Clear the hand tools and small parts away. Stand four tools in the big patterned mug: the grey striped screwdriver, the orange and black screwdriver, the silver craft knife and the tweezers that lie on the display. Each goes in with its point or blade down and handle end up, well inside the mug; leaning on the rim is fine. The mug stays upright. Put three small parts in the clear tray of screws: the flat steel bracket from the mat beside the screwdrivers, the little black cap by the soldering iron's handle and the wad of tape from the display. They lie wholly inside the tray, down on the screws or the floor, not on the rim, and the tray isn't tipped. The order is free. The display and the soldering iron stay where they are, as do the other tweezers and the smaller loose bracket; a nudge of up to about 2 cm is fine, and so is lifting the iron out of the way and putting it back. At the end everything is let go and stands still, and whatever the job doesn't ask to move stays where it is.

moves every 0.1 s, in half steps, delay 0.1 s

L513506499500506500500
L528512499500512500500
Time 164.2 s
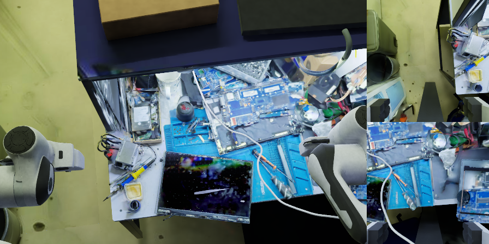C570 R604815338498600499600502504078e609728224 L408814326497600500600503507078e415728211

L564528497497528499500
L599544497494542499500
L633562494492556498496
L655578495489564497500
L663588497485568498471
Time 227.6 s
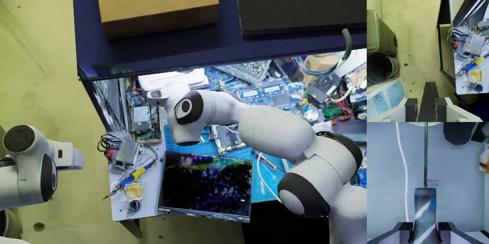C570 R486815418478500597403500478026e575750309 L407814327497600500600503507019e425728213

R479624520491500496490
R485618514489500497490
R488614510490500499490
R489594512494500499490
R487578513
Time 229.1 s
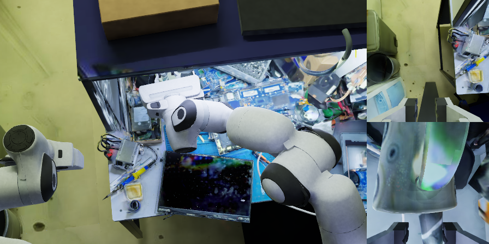C570 R484843419478510597403500478035e569764317 L407814327497600500600503507019e425728213

R495508508
hold
R500494500
R502492499
R502494496
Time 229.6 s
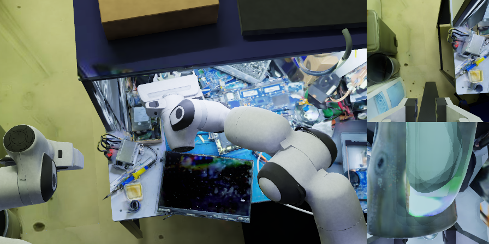C570 R483846421478510597402499478035e568767318 L407814327497600500600503507019e425728213

R502494496
R504496495
R504496495
R504496495
R504496495
R505492490
R505490482
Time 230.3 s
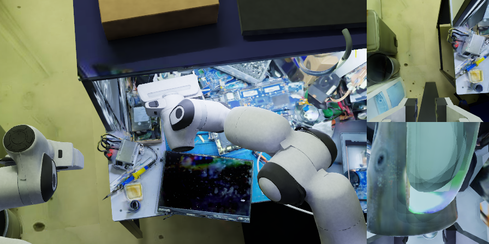C570 R483845421478509597402500478035e568766317 L407814327497600500600503507019e425728213

R513484457
R519480432
R529474392498502497500
R538470361496504498500
R554464341484514482500
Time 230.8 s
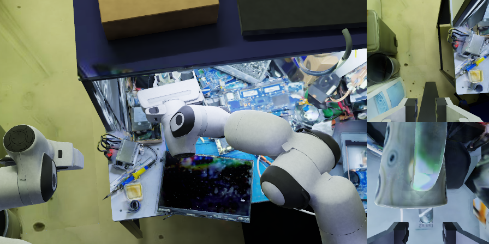C570 R483843413477508597403503477035e568760314 L407814327497600500600503507019e425728213

R566460331472522466500
R583458339456530440500
R594456352444532426500
R575468394452522443500
R584482407444514445490
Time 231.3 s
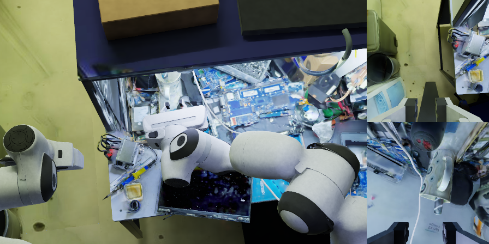C570 R493836386500532595405529490035e573742299 L407814327497600500600503507019e425728213

R601502413431514442490
R622522412415512440500
R633526412409506446506
R642534421407500461500
R646542428409496472500
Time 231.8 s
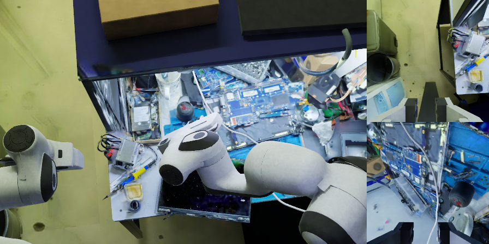C570 R512837371528565570422558477025e581733289 L407814327497600500600503507019e425728213

R647554436413492489500
R644562443416490498500
R636572453425488512500
R630578459432486519500
R616584467444486528500
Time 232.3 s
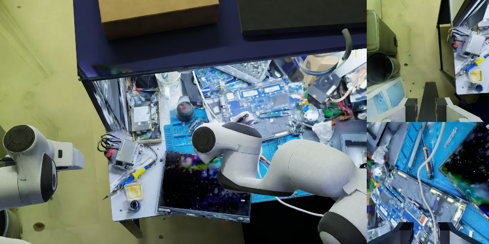C570 R541849361535590527431544443025e591728285 L407814327497600500600503507019e425728213

R606588474453488534500
R588594482465490538500
R574600489472490541500
R549604495483492541500
R531606500489494540500
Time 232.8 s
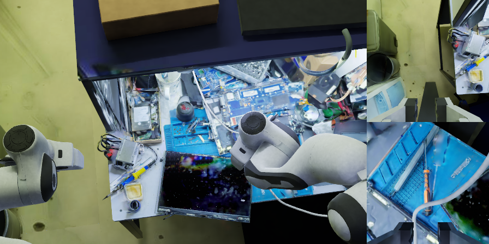C570 R561865356517598503433514427025e598729290 L407814327497600500600503507019e425728213

R512588504494498532500
R500568507497500525500
R492540510499502517500
R490518514502502511500
R489506516503502508500
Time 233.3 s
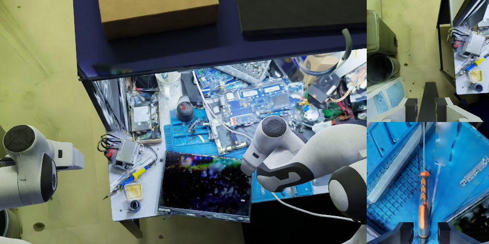C570 R566878354504600498435501424025e602734301 L407814327497600500600503507019e425728213

R491502520504504507500
R491500520504504507500
R491502520504504507500
R493502516501504506500
R496504512
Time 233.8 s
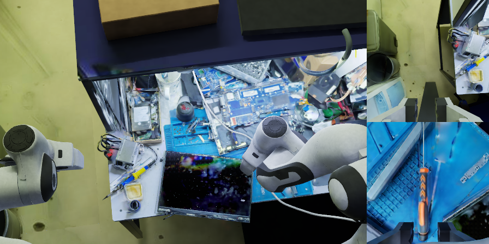C570 R565878355502600500435501424025e602735301 L407814327497600500600503507019e425728213

R498506508
R498506504
R496506500
R496502498
R496500498
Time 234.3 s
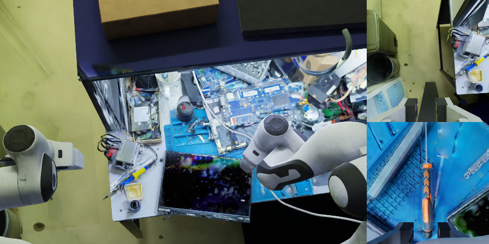C570 R565879357500600499433500426025e602736302 L407814327497600500600503507019e425728213

R499496498
hold
hold
hold
hold
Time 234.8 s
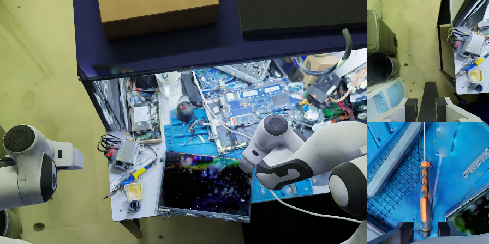C570 R564879356500600499433499425025e602736303 L407814327497600500600503507019e425728213

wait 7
R500502500
R499508503502498499500
R499520506
R498530508502496499500
R498538508
R497544507
R493544504
R493540504
R492532505
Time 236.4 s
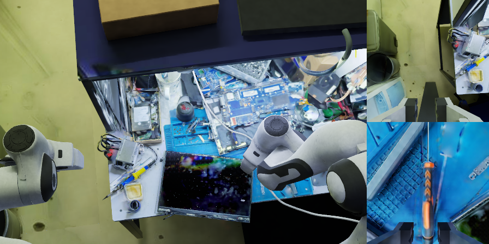C570 R565882356500600499435499424025e602737305 L407814327497600500600503507019e425728213

R492524505
R492520505
R492518505
R493518504
R495514503
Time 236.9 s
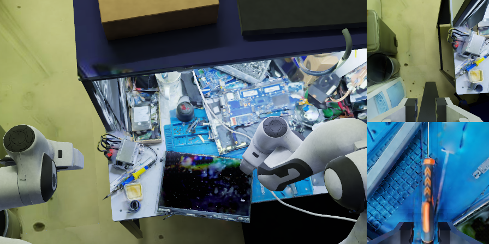C570 R565884357500600500435500424025e601739307 L407814327497600500600503507019e425728213

R497510502
R501502502
hold
hold
hold
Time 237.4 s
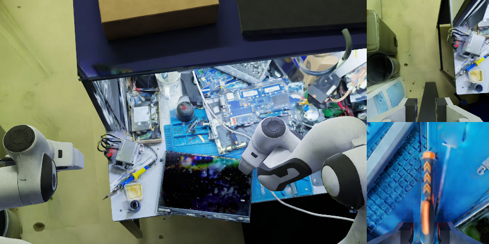C570 R564886357500600500435500424025e600740308 L407814327497600500600503507019e425728213

hold
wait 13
R502496499500500500476
R502498499500500500476
R503500498500500500486
R503500498500500500486
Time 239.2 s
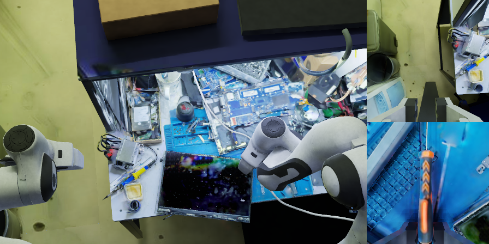C570 R564885357500600500435500424015e600740308 L407814327497600500600503507019e425728213

R502500496500500500486
hold
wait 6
R501492502
R501484502
R498450501
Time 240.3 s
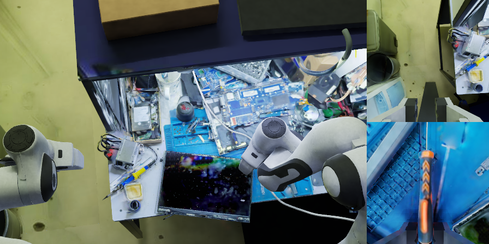C570 R564885357500600500435500424015e601739307 L407814327497600500600503507019e425728213

R494420499501502497490
R489376497504506491490
R483344496509508485490
R468324494519514478490
R456318490527516476490
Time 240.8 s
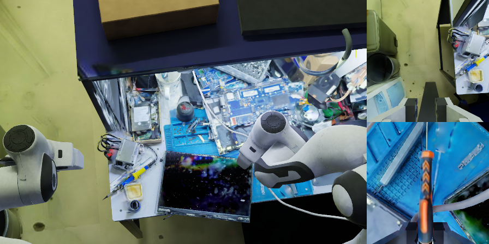C570 R561869359502600505432505426015e602732295 L407814327497600500600503507019e425728213

R438328487536522478490
R420338489540526482490
R402356495549526488490
R394368505554526492490
R383384521559524501490
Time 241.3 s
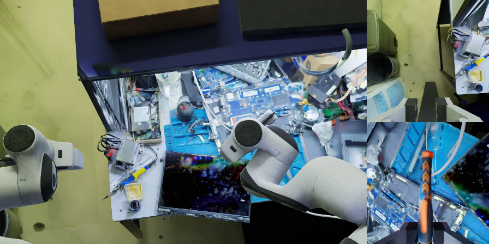C570 R549838359516594531425532442015e596723268 L407814327497600500600503507019e425728213

R375392534561522507490
R367406548564520516490
R364416557567518524490
R362432570568514537490
R360448581565510547490
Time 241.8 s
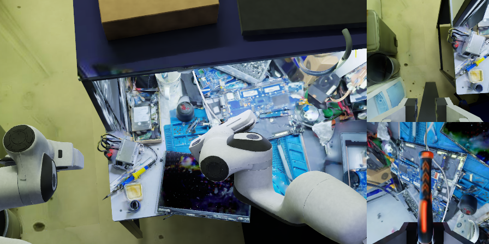C570 R528818364516571569417548470015e593723262 L407814327497600500600503507019e425728213

R363466598561502556490
R363478609558498563490
R372492620554490568490
R381500627549486571490
R403510624538486564490
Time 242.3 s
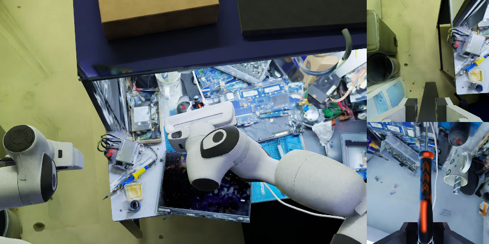C570 R508808379493534594405525484015e592726278 L407814327497600500600503507019e425728213

R420516621528488553490
R438516598518492536490
R450514574509496522490
R461510548506500513490
R469504529503502508490
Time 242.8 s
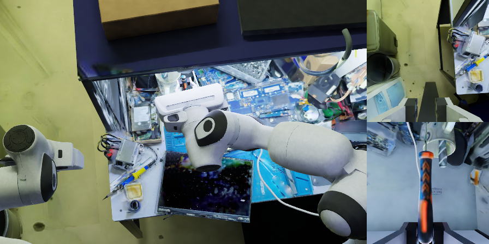C570 R499810396478515596403503477015e591733296 L407814327497600500600503507019e425728213

R474502519503504505490
R478502514503504505490
R481504514503504505490
R482504516502504503490
R483506515
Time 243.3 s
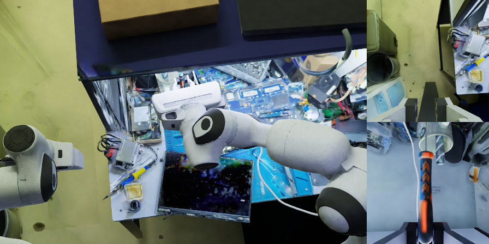C570 R497809397477513596403501477015e590735298 L407814327497600500600503507019e425728213

R487508513
R494508509
R499504506
hold
R502496499
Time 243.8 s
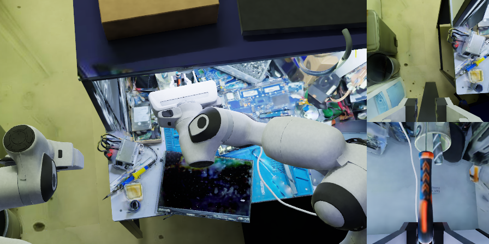C570 R495811399478513597402499478015e589737301 L407814327497600500600503507019e425728213

R502494496
R502494496
R502496496
R499486510511500503490
R496478524522500505490
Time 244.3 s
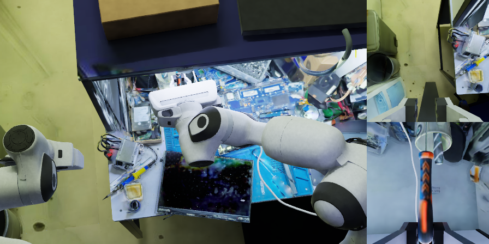C570 R495810399478513597402500478015e588737301 L407814327497600500600503507019e425728213

R487470555536500508490
R478472582543498513490
R471496601536498513490
R469518612526498512490
R471556594510498508490
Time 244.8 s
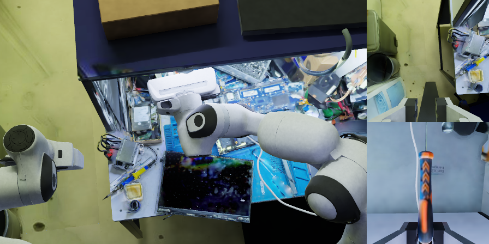C570 R494803409479490597402503479015e586741305 L407814327497600500600503507019e425728213

R476580574499498506490
R480600548490498504490e458564543
R483610529485498502490e458556531
R483612518480496503490
R486612511477498500490
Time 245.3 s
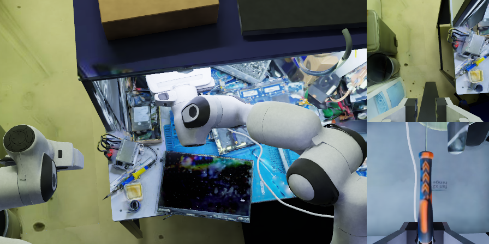C570 R491820420479491597402503479015e581753316 L407814327497600500600503507019e425728213

R493610511475500502490
R497610514473500503490
R499592513478502502490e474540514
R499574513483502503490e471532506
R496548509489502505490
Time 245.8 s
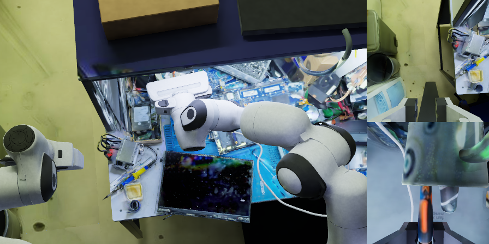C570 R490839420478504597403503478015e577761320 L407814327497600500600503507019e425728213

R494530506492502505490
R497516507493502507490
R500508507493502507490
R503506508493502507514
R503506508494502506513
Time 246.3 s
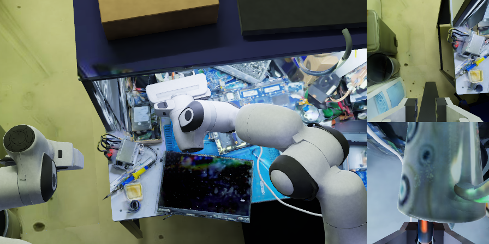C570 R490844420478505597403504478015e574764320 L407814327497600500600503507019e425728213

R503506508494502506513
R501504506494500506500
R499504503
R498504501
hold
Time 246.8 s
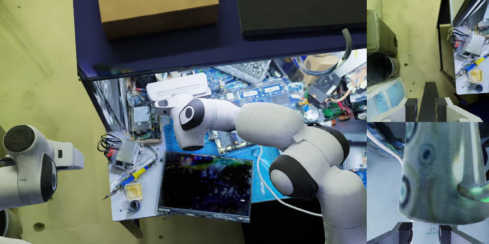C570 R490844421478507597402500478027e574764320 L407814327497600500600503507019e425728213

hold
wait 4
R503496493
R504492488
R508486464
R515478441
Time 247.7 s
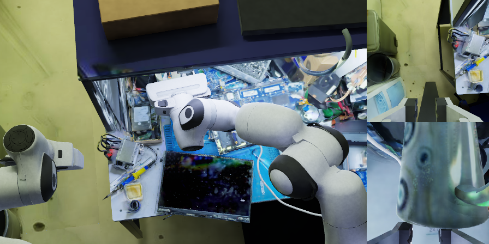C570 R490845421478508597402500478027e574763319 L407814327497600500600503507019e425728213

R526470401e504418443
R538460368500502500500e510394423
R553450339488514503500
R567442324474522507500
R584440322453540515500
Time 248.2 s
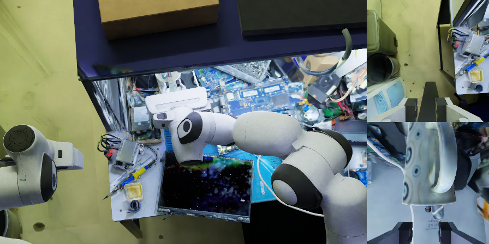C570 R490843406481514597402496482027e574755312 L407814327497600500600503507019e425728213

R597440323439552524500
R612456333431562529500
R625470341429568533500
R642492354432576535500
R653510364436582538500
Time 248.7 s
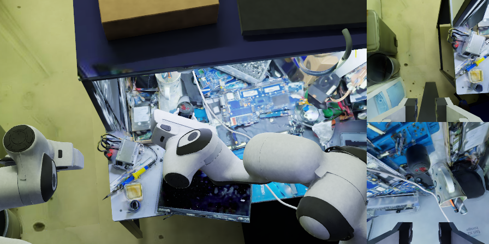C570 R502836377511554583407475529027e581736295 L407814327497600500600503507019e425728213

R660530371445590540500
R664542374449596539500
R665554380457604541500
R668564383464610541500
R665572390472614539500
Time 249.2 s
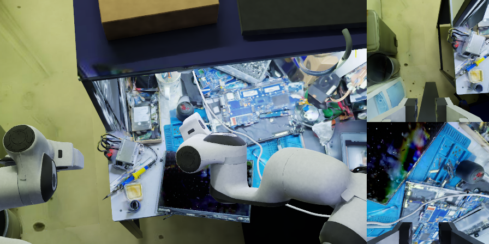C570 R525842356529587540454476586027e589727282 L407814327497600500600503507019e425728213

R663580395478618537500
R655584405485620533500
R648588412490622530500
R633590419495620527500
R620592425499620524500
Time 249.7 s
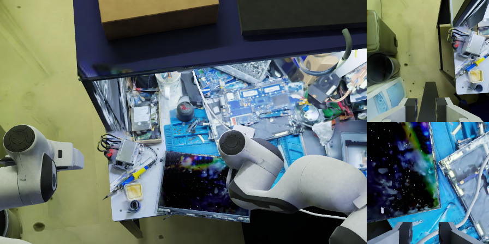C570 R548857342520598505534489593027e594725277 L407814327497600500600503507019e425728213

R604594432501620521500
R591600438503622520500
R569602448503616517500
R553602453502608515500
R534586457501582509500
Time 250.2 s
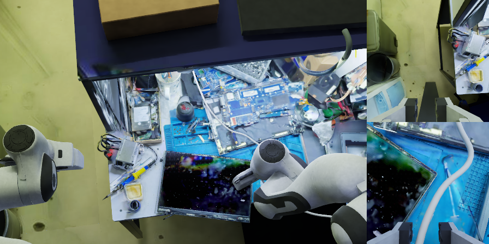C570 R564872335504600501592496539027e597726284 L407814327497600500600503507019e425728213

R519568459499558506500
R510544463497530502500
R503522467497512499500
R502510473
R504504476
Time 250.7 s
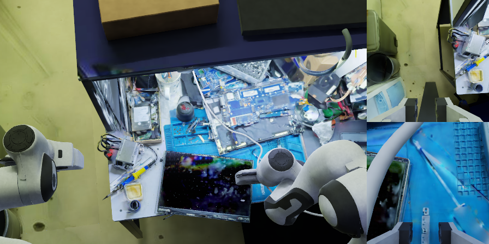C570 R567881333500600501600500506027e595732294 L407814327497600500600503507019e425728213

R504504476
R506504475
R507504477
R508504479
R507504484
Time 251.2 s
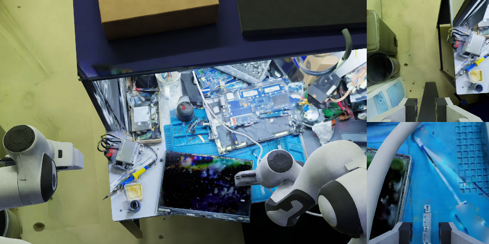C570 R567882332500600501600500507027e594732294 L407814327497600500600503507019e425728213

R505502490
R502500496
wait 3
R499502503
R498504504
R498510504
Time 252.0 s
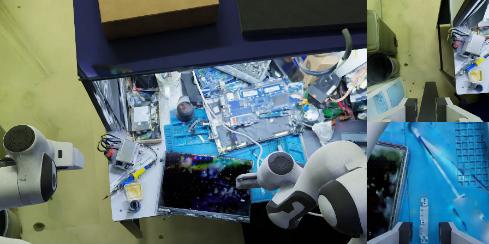C570 R568882330501600500600499507027e594732294 L407814327497600500600503507019e425728213

R495518503501502502500
R493522504
R493524504
R493524504
R494520506
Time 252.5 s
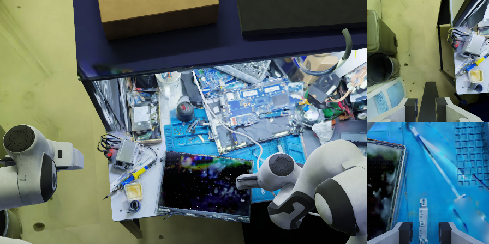C570 R568883330500600501600500506027e593732295 L407814327497600500600503507019e425728213

R494518509
R493518511
R493516511
R491516513
R491514513
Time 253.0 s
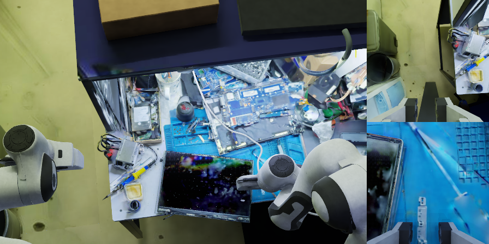C570 R568885329500600500600500506027e592733297 L407814327497600500600503507019e425728213

R491512513
R491512513
R491512513
R493510511
R495510508
